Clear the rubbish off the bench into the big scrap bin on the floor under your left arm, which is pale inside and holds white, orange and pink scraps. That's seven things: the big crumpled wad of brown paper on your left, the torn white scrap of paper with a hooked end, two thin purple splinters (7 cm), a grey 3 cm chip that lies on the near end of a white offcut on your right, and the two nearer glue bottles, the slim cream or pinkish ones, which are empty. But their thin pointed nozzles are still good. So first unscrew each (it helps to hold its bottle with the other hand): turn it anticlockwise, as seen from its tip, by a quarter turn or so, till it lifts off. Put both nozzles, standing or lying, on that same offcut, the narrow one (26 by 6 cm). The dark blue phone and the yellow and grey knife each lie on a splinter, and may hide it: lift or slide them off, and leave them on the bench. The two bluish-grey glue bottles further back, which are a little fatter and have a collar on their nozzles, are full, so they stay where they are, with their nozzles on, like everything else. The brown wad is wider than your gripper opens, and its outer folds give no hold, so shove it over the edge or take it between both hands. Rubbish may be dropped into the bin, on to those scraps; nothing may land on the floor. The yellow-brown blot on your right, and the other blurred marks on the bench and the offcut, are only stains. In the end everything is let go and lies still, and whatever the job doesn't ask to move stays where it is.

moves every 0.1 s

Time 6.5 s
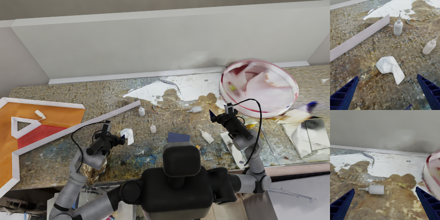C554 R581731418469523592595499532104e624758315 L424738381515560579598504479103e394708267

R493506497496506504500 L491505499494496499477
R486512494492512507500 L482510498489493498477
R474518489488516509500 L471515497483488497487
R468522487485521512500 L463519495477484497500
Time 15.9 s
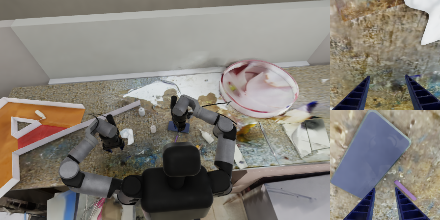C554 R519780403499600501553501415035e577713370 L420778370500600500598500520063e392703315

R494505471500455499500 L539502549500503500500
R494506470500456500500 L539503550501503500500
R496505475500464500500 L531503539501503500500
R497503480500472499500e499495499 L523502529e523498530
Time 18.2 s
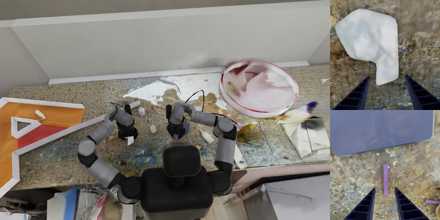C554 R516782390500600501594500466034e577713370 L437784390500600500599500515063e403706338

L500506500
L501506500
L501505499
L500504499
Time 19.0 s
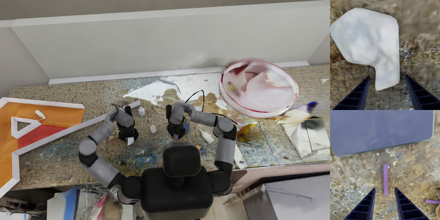C554 R516782390500600501594500466034e577713370 L437788390500600500599500515063e403707339

L500505499
L500505499
L500500500
hold
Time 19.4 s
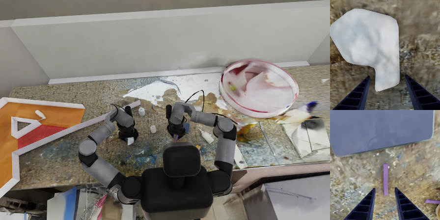C554 R516782390500600501594500466034e577713370 L437788390500600501599500515062e403707339

hold
hold
L500501500500500500460
L500501500500500500460
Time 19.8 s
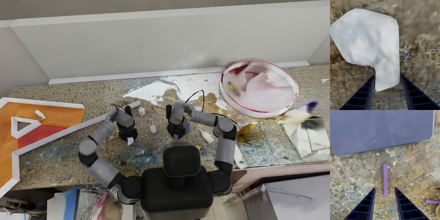C554 R516782390500600501594500466034e577713370 L437788390500600501599500515044e403707339

L500501500500500500460
L500500500500500500461
L500500500500500500461
L500500500500500500461
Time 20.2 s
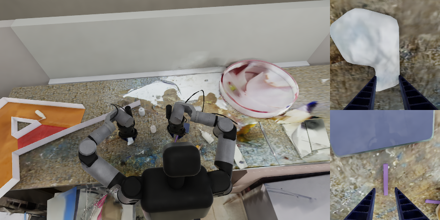C554 R516782390500600501594500466034e577713370 L437788390500600501599500515040e403707339

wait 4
R501503500
R501505500
R500506499499501500500
R500506499
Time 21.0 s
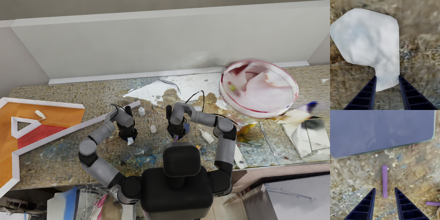C554 R517783390500600500594500466034e577714370 L437788390500600501599500515040e403707339

R500506500e501496499
R500506500e501495499
R500505500
R500505499500501500500
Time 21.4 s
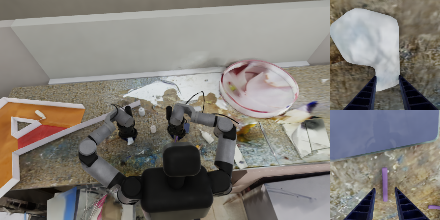C554 R517786390500600500594500465034e577713370 L437788390500600501599500515040e403707339

R500505500
R500505500
R499504499
R499504499
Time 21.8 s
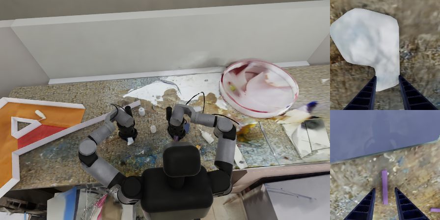C554 R517788390500600500593500465034e577714370 L437788390500600501599500515040e403707339

R499504499
R500504499
R500500500
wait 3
R500500499500500500466
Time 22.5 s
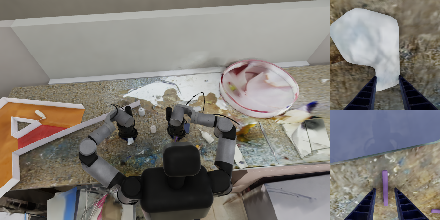C554 R517788391500600500594500465026e577714370 L437788390500600501599500515040e403707339

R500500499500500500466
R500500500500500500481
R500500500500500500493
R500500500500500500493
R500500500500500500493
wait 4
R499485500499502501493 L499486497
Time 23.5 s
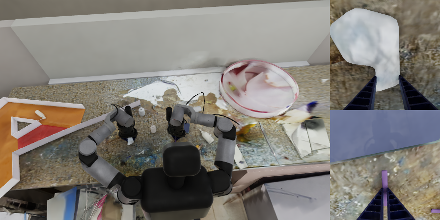C554 R517787390500600499593500464008e578713370 L437787390500600500599500515040e403707337

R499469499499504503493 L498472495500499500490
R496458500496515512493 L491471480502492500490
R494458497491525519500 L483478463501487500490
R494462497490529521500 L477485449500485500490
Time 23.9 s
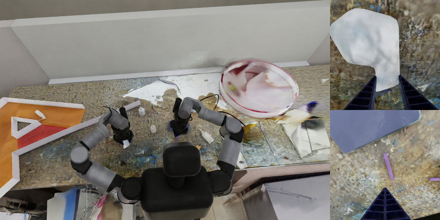C554 R515771389479598493579512440000e586710367 L431778378500600500596500529040e398703328

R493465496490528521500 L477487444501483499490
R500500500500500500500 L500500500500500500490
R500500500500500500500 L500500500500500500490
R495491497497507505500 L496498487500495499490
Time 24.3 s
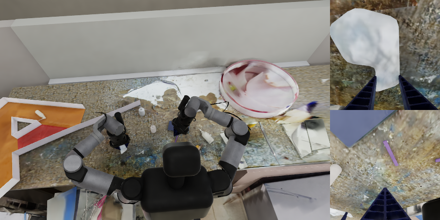C554 R514766388468594491568516428000e593710365 L427776370500600500593500538040e394701319

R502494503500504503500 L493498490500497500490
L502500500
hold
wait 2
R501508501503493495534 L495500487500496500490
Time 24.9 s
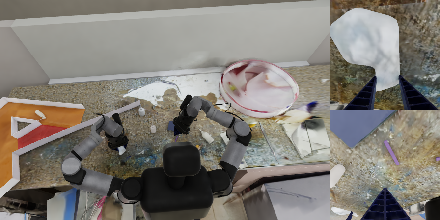C554 R514766388468594492568517429005e593710364 L426776368500600500592500540040e393701314

R502517502505486491534 L489499475500492500490
R503526502507479485524 L482500459500487500490
R506533503510474481505 L478500448500484500490
R504528501508477484500 L476501443500483500490
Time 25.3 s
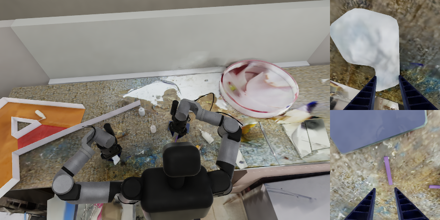C554 R516778389491600496589506456033e582711369 L418775350500600500582500557040e390701294

R504522501506483487500 L476501444500483500490
R502511502504492493500 L476500443499482500490
R500503500 L476500442499482500490
L476500443500483500490
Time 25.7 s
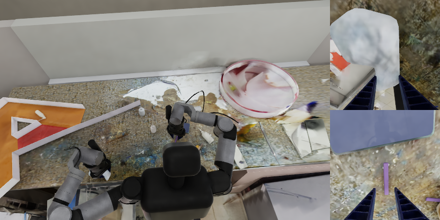C554 R516782389500600500594500466033e577711370 L407775327500600500564500577040e397703265

L476500443500482500490
L476501444500482500490
Re500492498 L477501445499482500490e544499456
Re500492498 L481500456499485500490e537492470
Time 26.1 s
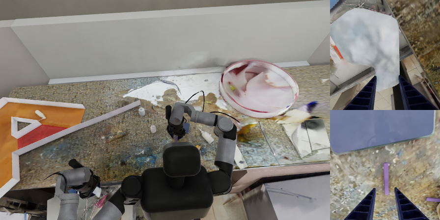C554 R516782389500600500594500466033e577710370 L397775304500600500543500590040e412705244

L484499466500488500490
L492501482500494500527
L498502494500498500527
L500501500500500500523e503491501
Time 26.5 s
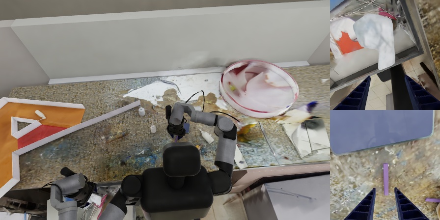C554 R516782389500600500594500466033e577710370 L394775298500600500536500593063e418705240

L500500500500500500505e503491502
hold
hold
hold
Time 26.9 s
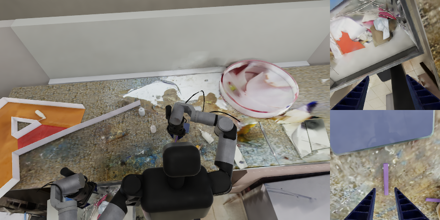C554 R516782389500600500594500466033e577709369 L395776297500600500536500593066e419703240

hold
R500502500
R500505500
R501506500
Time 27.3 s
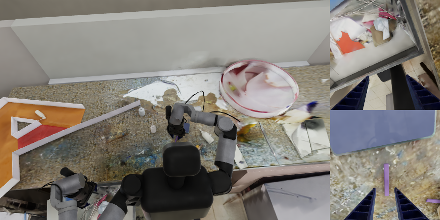C554 R516783389500600500594500466033e577710370 L394775297500600500536500593066e419703240

R501507500
R500507500
R500506499
R500507499
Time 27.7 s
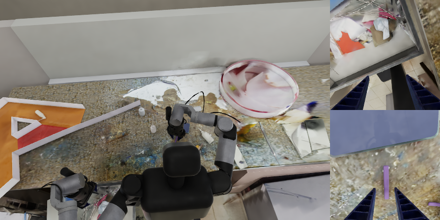C554 R516785389500600500594500466033e577711370 L395775297500600500536500593066e419703240

R501507499
R501507499
R500506500
R500505500
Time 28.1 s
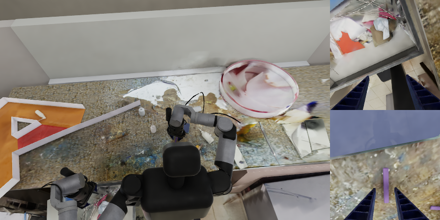C554 R516787389500600500594500466033e577712370 L395775297500600500536500593066e419703240

R500505500
R500505500
R500505499
R500505499
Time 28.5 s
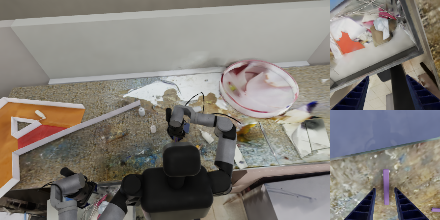C554 R516788389500600501594500466033e577712370 L394775297500600500536500593066e419703240

R500500500
hold
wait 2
R500501500500500500466
R500501500500500500466
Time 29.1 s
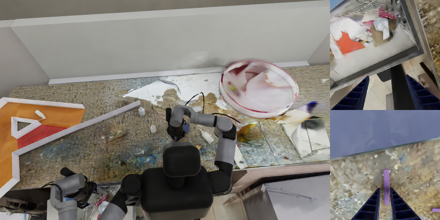C554 R516788389500600501594500466013e577712370 L394775297500600500536500593066e419703240

R500500500500500500481
R500500500500500500493
R500501500500500500493
R500500500500500500493
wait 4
